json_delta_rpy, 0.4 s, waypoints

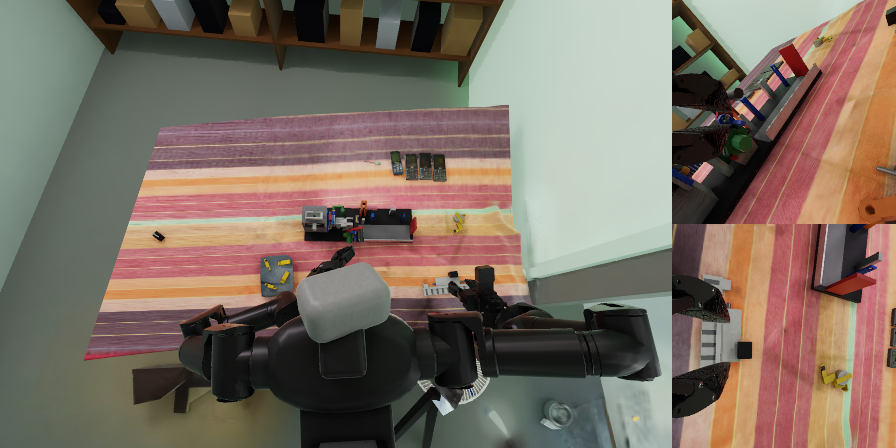R 189 -432 104, 49 2 -87, 7 -100 1, 46. L 330 -46 124, 66 -52 -55, 5 76 -65, 13. Camera 66 0 1286, 30 0 -96, -5 -100 -2

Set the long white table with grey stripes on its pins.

{"right": {"position": {"x": -6.2, "y": -15.0, "z": 0.7}, "rotation": {"roll": 0.2, "pitch": -0.9, "yaw": -1.4}, "grip": 0.51}, "left": {"position": {"x": 0.1, "y": 0.0, "z": 0.0}, "grip": 0.13}}
